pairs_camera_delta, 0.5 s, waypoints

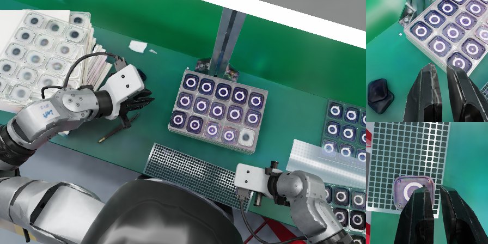R 153 142 675, -41 11 91, 23 -95 21, 10. L -73 -54 591, 69 -18 70, 44 87 -21, 10. Camera 720, 0 -22 -98

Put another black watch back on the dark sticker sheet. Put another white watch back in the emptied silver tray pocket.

R: position x=-14 y=-104 z=-23 rotation rx=+0.6 ry=-1.2 rz=+2.4 grip=-1 | L: position x=-185 y=-23 z=-44 rotation rx=-3.1 ry=-10.8 rz=-26.4 grip=-2
